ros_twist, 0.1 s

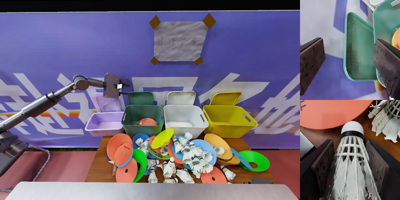R 236 -492 26, 37 38 -84, 72 -70 0, 33. L 711 174 402, 51 -67 -53, -72 -1 -69, 52. Base. Camera 78 0 793, 79 1 -61, 1 -100 -1

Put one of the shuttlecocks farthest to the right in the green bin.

right_twist: {linear: {x: 0.009, y: 0.006, z: 0.096}, angular: {x: 0.02, y: -0.02, z: -0.02}}
right_gripper: {position: 0.028}
left_twist: {linear: {x: 0.000, y: 0.000, z: 0.000}, angular: {x: 0.00, y: 0.00, z: 0.00}}
left_gripper: {position: 0.052}
cmd_vel: {linear: {x: 0.000, y: 0.000}, angular: {z: 0.00}}
